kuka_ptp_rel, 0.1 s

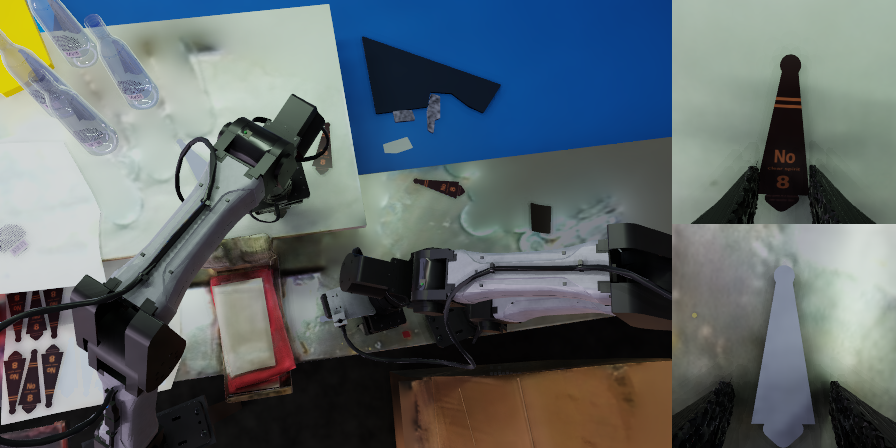R joints 62 67 25 -27 -9 -22, 82 -103 14, 3 36 -93, 100 -8 0, 58. L joints -52 125 117 -75 -7 -47, 299 -28 121, 17 -1 -99, -8 -100 -1, 31. Camera 15 -11 851, 27 -12 -96, -35 -93 2

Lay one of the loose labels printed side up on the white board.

R: PTP_REL {A1 -0.01, A2 0.04, A3 0.13, A4 -0.11, A5 -0.04, A6 0.01}
R: GRIP(49.6)
L: GRIP(42.2)
